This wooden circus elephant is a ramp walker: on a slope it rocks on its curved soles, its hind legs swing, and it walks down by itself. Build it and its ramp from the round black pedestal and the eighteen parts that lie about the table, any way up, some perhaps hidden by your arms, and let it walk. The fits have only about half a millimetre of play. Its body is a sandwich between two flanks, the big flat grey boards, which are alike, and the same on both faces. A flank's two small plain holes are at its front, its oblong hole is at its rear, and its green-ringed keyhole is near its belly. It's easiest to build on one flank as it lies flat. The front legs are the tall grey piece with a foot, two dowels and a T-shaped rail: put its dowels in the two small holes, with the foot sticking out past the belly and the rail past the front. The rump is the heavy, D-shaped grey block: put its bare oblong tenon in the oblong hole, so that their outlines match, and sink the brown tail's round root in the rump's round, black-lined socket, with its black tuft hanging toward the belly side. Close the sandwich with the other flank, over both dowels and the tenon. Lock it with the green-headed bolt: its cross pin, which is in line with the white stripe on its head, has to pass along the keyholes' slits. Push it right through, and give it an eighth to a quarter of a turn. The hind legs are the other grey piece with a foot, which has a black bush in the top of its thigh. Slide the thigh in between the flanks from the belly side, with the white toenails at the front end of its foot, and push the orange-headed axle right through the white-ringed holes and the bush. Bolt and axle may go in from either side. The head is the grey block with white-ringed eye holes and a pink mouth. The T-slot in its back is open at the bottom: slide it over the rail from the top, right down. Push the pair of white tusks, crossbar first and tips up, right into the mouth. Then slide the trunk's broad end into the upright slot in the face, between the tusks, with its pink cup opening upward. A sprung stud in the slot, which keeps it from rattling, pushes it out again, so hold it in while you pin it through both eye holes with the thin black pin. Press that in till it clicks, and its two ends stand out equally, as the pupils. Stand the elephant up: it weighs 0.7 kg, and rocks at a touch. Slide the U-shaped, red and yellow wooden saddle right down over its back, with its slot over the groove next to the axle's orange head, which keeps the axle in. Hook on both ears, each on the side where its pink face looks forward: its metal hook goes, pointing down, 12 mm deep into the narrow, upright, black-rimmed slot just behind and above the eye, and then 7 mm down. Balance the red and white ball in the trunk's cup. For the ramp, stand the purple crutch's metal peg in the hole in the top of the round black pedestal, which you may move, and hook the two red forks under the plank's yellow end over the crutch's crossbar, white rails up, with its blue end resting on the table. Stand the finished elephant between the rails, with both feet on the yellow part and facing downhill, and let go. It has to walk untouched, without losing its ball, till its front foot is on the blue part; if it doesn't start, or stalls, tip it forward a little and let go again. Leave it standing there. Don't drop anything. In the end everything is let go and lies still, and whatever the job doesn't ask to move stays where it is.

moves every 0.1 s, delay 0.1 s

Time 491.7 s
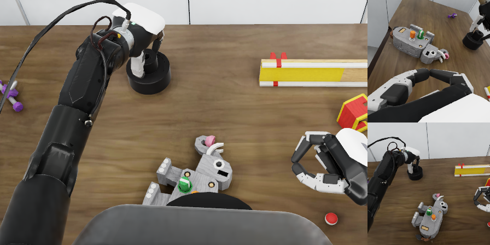C558 R532687343413547517504473596000e617648285 L466700412500600502544498590044e437661325

L499496502
L500497502
L500498501
hold
hold
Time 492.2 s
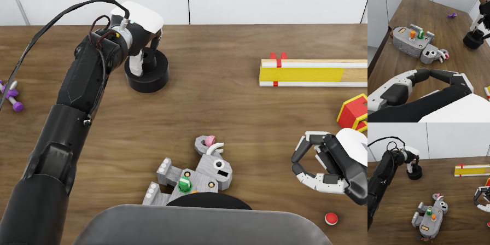C558 R532687343413547517504473596000e617648285 L466699413500600503544497590044e437660325

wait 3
L500503499
L500506498500500499490
L500507498
L500508497499501499490
L500510497
L500509497
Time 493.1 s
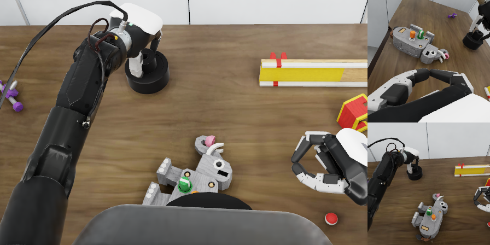C558 R532687343413547517504473596000e617648285 L466700412502600504543496590044e436661325

L501506497
L501504498e495499500
L501503499e496498500
L498502500
L498500500
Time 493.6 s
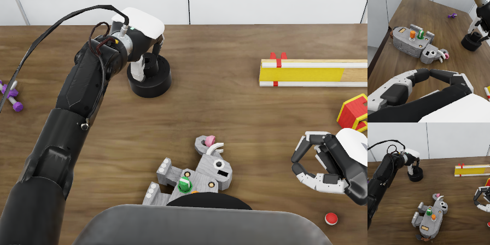C558 R532687343413547517504473596000e617648285 L466702412502600503544497590044e436661325

L500500500
hold
L500501499500500499525
L500501500500500499525
L500501500500500500513
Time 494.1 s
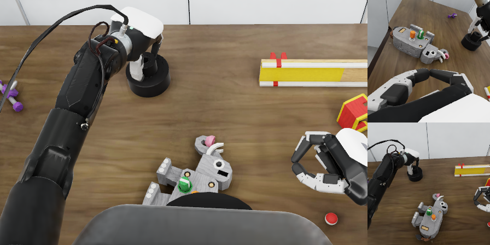C558 R532687343413547517504473596000e617648285 L466702412502600503544496590053e435661325

L500501499499500500505
hold
hold
hold
L499487499
L499473499
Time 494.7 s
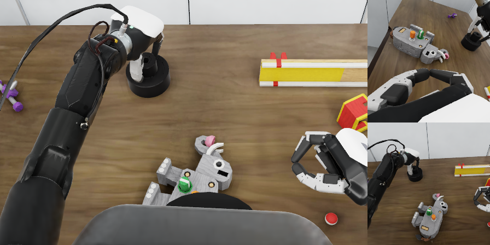C558 R532687343413547517504473596000e617648285 L466701411502600502544498590054e435661325

L500476502
L501485504
L501496501
hold
hold
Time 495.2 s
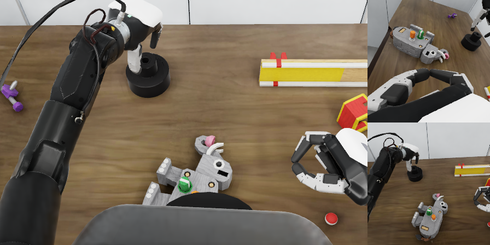C558 R532687343413547517504473596000e617648285 L466694412502600503545496589054e434659326

hold
hold
L485503497501495495531
L470504494502490491531
L465507493501489492518
L462509491501489492500
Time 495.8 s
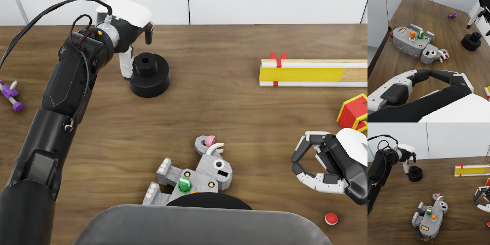C558 R532687343413547517504473596000e617648285 L458695411510599505535491593082e430663322

L463507491502489490500
L468505493502490491500
L464506493502489491500
L464505493503489490500
L467504494502490492500
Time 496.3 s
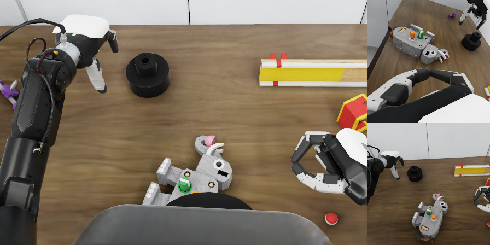C558 R532687343413547517504473596000e617648285 L444697408525596510517485597083e421670315

L464505493502489492500
L464504493502488490500
L467504493502489491500
L465505492502489492500
L464504493503489491500
